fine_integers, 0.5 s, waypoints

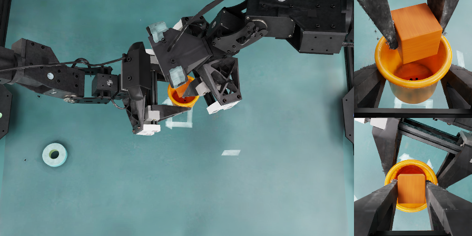R 16 -7 203, -17 43 -89, 92 40 1, 24. L 16 -9 142, 4 -91 -41, -100 -5 0, 47. Camera -178 10 779, 23 -1 -97, 1 -100 1
1577,-667,20329,-14943,-22783,-3776,2421,1614,-887,14181,15523,-14817,10075,4713

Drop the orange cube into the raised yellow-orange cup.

1514,-664,20378,-14943,-22734,-3755,4360,1595,-884,14172,15516,-14829,10067,176
